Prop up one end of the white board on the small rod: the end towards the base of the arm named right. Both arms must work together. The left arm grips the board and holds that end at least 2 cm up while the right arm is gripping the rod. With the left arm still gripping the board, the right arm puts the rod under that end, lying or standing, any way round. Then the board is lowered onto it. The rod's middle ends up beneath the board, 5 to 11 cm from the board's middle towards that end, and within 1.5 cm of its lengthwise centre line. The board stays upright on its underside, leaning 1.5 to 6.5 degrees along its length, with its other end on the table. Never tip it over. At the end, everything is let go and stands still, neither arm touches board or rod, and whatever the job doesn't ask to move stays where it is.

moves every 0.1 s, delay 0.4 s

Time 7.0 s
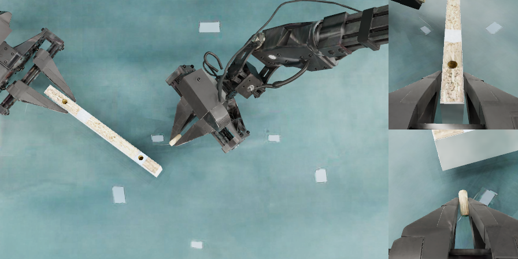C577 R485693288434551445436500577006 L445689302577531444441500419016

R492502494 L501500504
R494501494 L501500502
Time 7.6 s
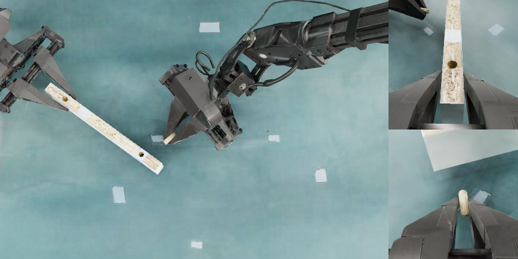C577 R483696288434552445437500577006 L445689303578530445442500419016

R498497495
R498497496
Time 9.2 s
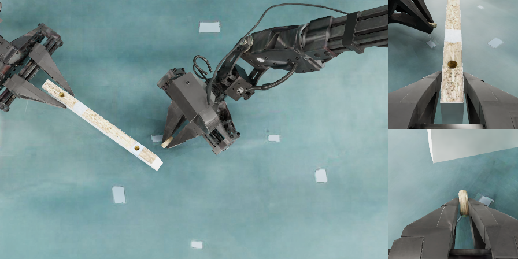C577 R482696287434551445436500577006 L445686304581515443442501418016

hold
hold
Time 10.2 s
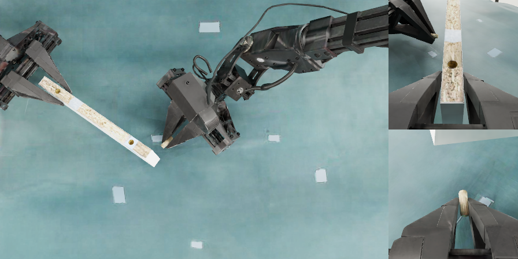C577 R482695286434551445436500577006 L444684304581510443442501418016

R497507495
R496507494
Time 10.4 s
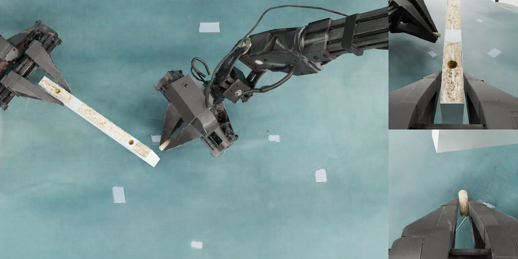C577 R481695285434551445436499577006 L444684304581510443442501418016

R496508495
R496508495
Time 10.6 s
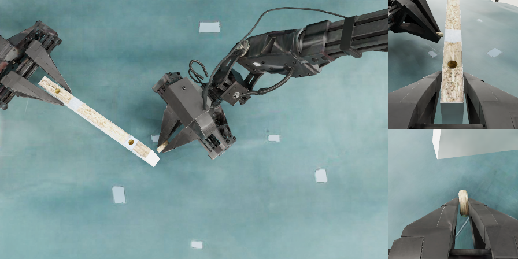C577 R480695284433550445436499577006 L444684304581510443442501418016

R496508495500500499495
R497507496
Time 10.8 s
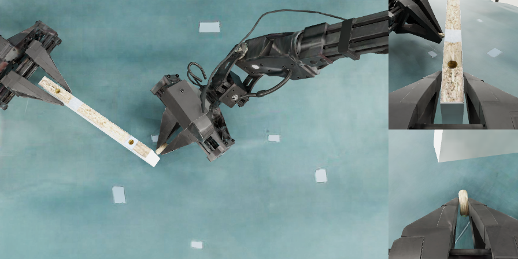C577 R479695284433550445436499577006 L444684304581510443442501418016

R496507496
R495507496
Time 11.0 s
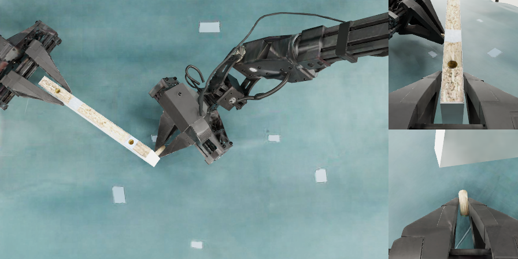C577 R479696283433550445436499577006 L444684304581510443442501418016

R496508496
R497508495
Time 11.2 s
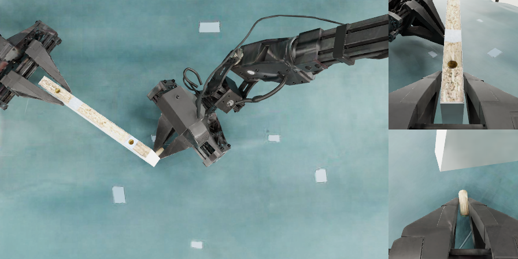C577 R478696282434551445436499577006 L444684304581510443442501418016

R496509495
R496508496
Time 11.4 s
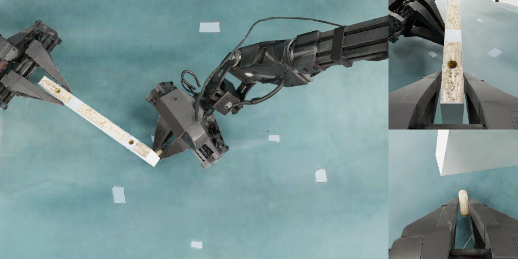C577 R477697281434551445436499576006 L444684304581510443442501418016

R498510498
R500511499
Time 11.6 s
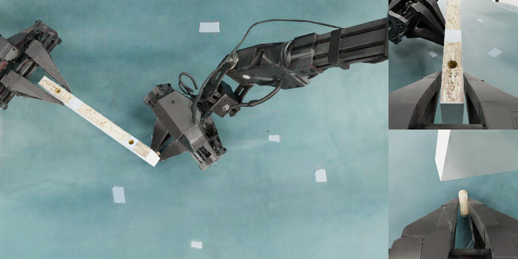C577 R476697280434551445435499576006 L444684304581510443442501418016

R501510501
R501510500
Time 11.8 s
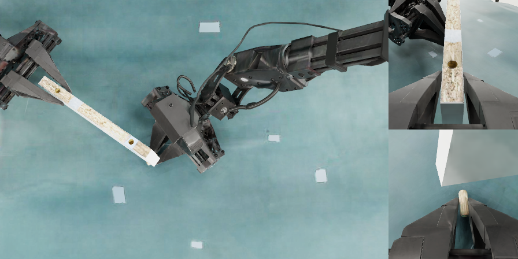C577 R476698279434551445435499576006 L444684304581510443442501418016

R501511500
R501512500
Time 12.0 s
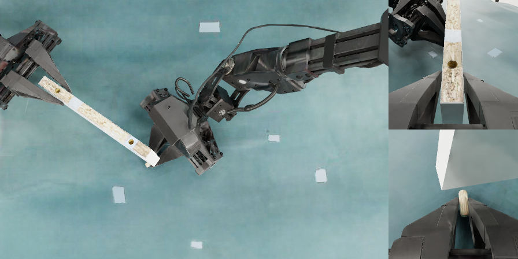C577 R475699279434551445436499577006 L444684304581510443442501418016

R501511500
R501512500
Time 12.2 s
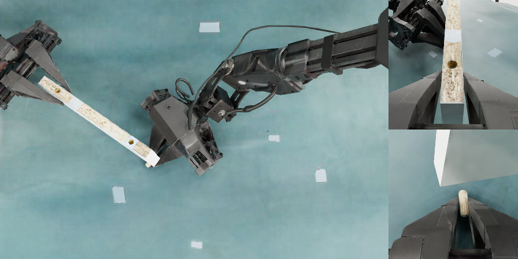C577 R475700279434551445436500577006 L444684304581510443442501418016

R500500500500500500495
R500500500
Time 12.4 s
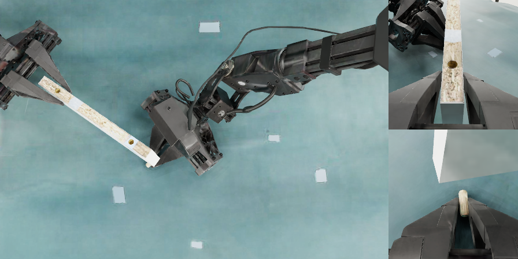C577 R475701279434551445436500577006 L444684304581510443442501418016

hold
hold
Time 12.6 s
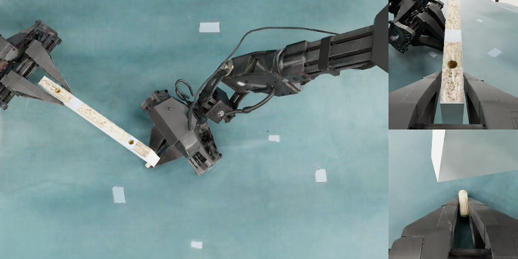C577 R475701279433550445436499577006 L444684304581510443442501418016

R501502500500500500517
R501502500500500500517
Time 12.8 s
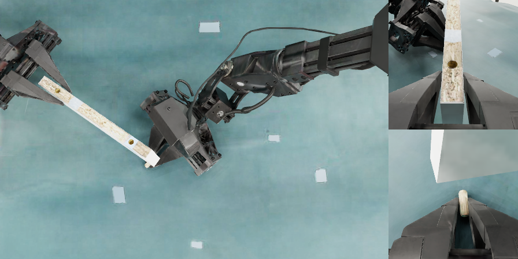C577 R475701279433550445436499577006 L444684304581510443442501418016

R501501499500500500513
R501502500
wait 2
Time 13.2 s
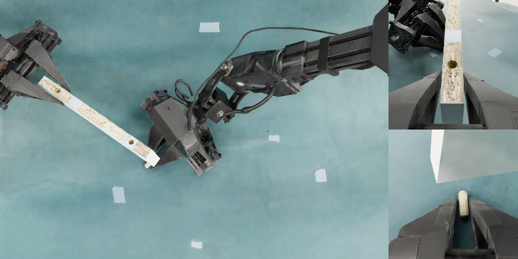C577 R475701279433550445436499577021 L444684304581510443442501418016

hold
R507499505
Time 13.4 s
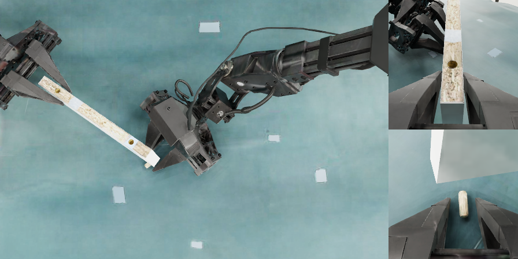C577 R475701279433550445436499577022 L444684304581510443442501418016

R513495509
R521487516
R525479524
R519477524
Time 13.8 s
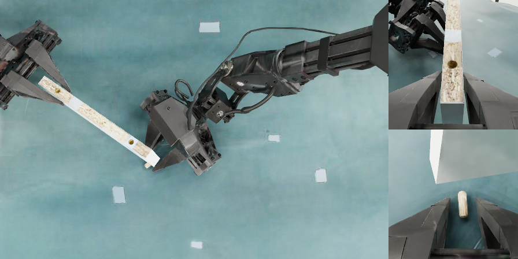C577 R475701279433549445436499577022 L444684304581510443442501418016

R517477521501501501505 L500505499501500501490
R517476518500501500505 L501510498502501502490
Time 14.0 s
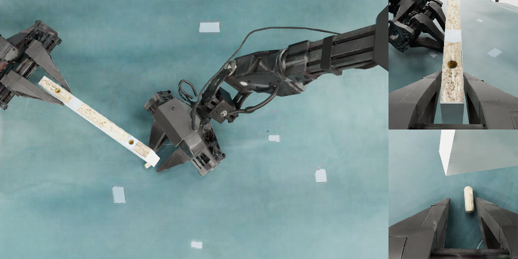C577 R479700280434550444435500576022 L444684304581510443442501418016

R512482512 L502517497503501504490
R506489509 L502521496504502506490
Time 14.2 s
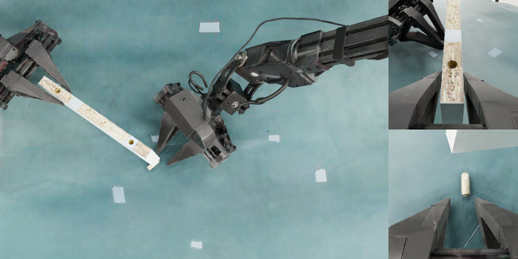C577 R482697284434550444435499576022 L444684304581510443442501418016

R503495505 L502521497504502505490
R501495503 L502520498504501505490
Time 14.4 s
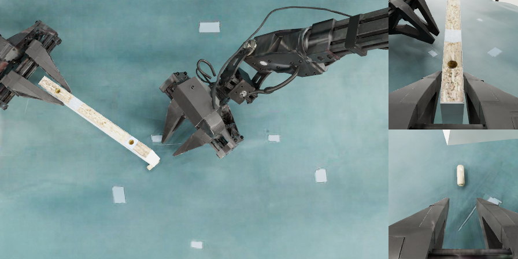C577 R485694286434550444435499576027 L444685304581511443442501418016

R501494504 L501516498503501504490
R501495504 L501513498502501503490
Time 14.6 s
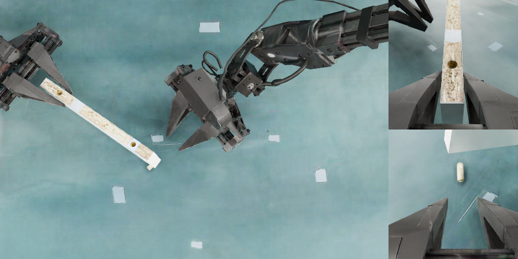C577 R486692287434550444435499576027 L444688304581515443442501419016

R501496504 L501509498
R500498503 L501505498
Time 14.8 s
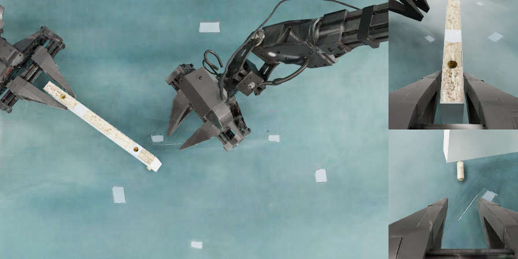C577 R486692287434551444435500576027 L444691304580519443442501419016

L500504498500501500523
L500503498500501500523
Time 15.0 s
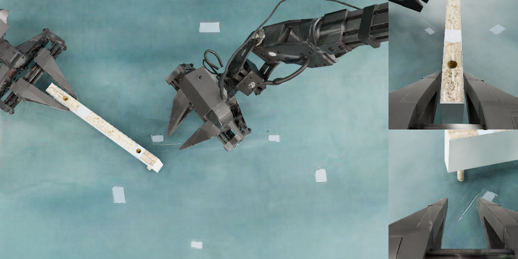C577 R486692288434550444435499576027 L445693303579521443442501419016

L500503498500501500518
L500503498
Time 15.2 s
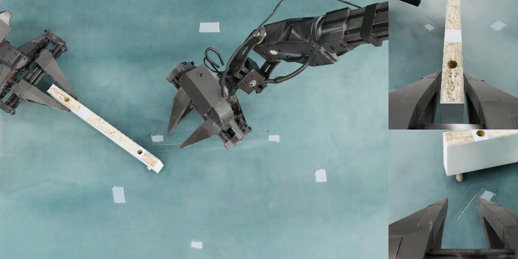C577 R486691288434550445436500577027 L445694304580522443442500419016

L500502498
L500502500
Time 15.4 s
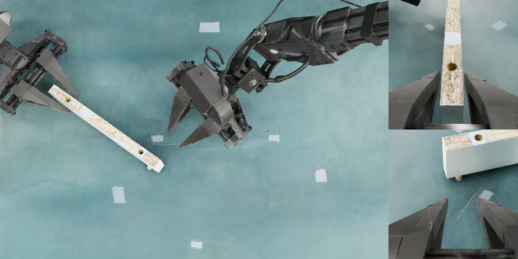C577 R486691288434550445436500577027 L445694304580522443442500419035

hold
L496494503
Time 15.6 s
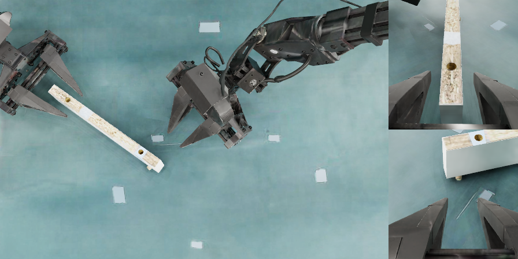C577 R486691288434550445436500577027 L445694303579521443442500419037

L492487506
L489480510500499500509
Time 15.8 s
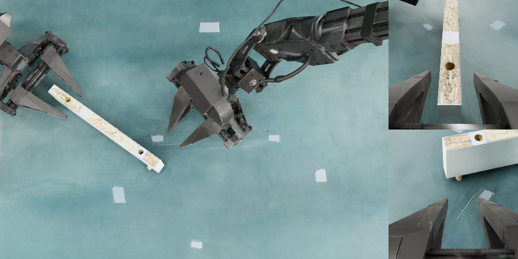C577 R486691288434550445436500577027 L445694303579521443441500419037

L488477511500499500509
L488478508500499500506
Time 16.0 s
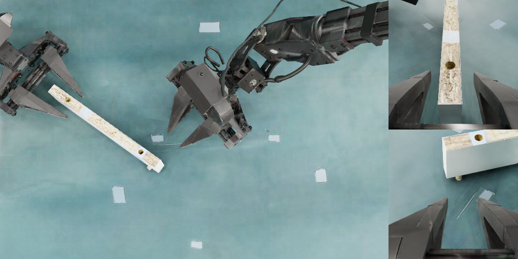C577 R486691288434550445436500577027 L445694303579521442441500420037

L489481505
L492487504
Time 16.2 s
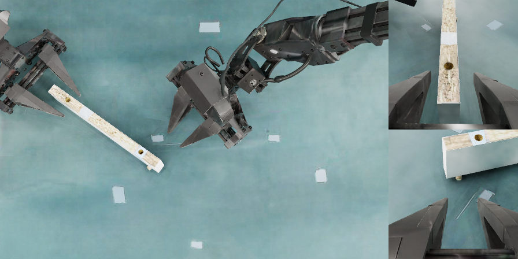C577 R486691288434550445436500577027 L443692305579522442441501420041

L494489503
L494490502
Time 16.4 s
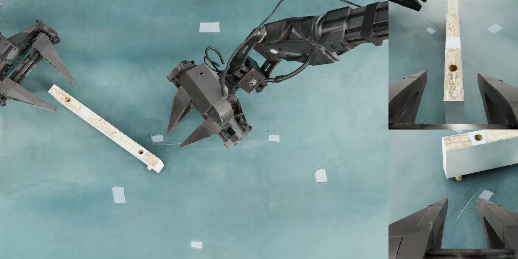C577 R486691288434550445436500577027 L441688307579522442441501419046

L494490502
L495491503
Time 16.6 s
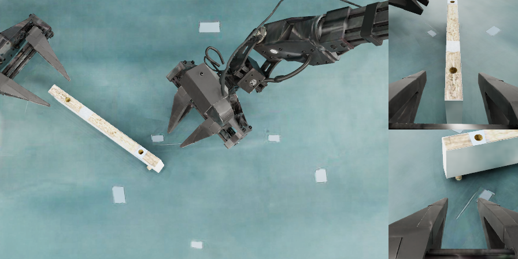C577 R486691288434550445436500577027 L440686307579522443441501419046

L495491503
L495491503
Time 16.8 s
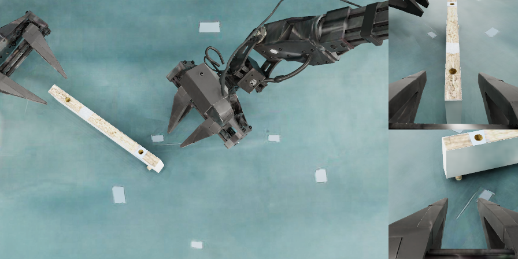C577 R486691288434550445436500577027 L439685308579522442441501420046

L496492503
L498495502
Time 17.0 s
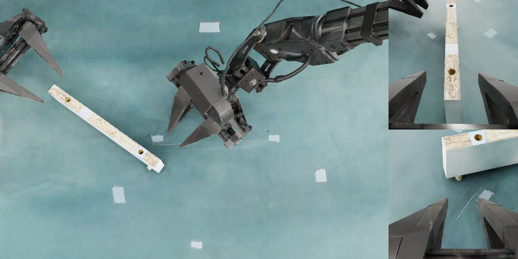C577 R486691288434550445436500577027 L438683308578522442440501420046

L499497501
L499497501
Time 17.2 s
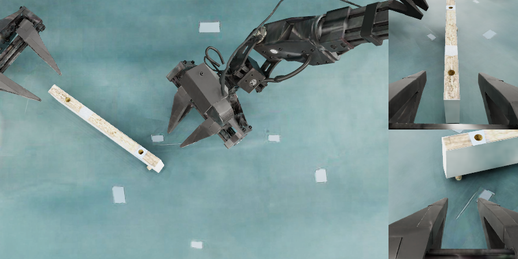C577 R486691288434550445436500577027 L437682308578522442440501420046

L499497500
L499497501
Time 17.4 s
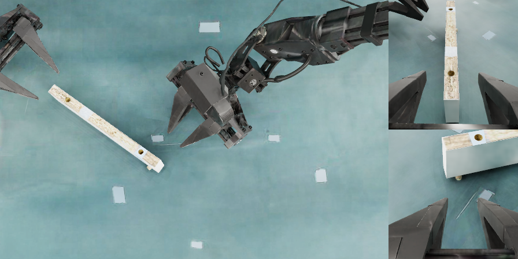C577 R486691288434550445436500577027 L437682309578522442440501420046

hold
hold
hold
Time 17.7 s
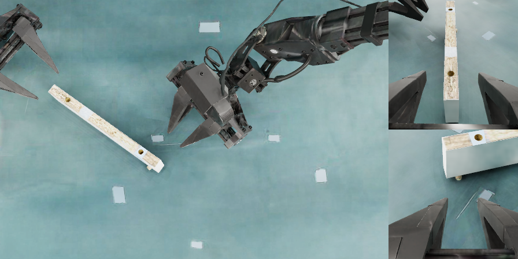C577 R486691288434550445436500577027 L437681309579522442440501420046

hold
hold
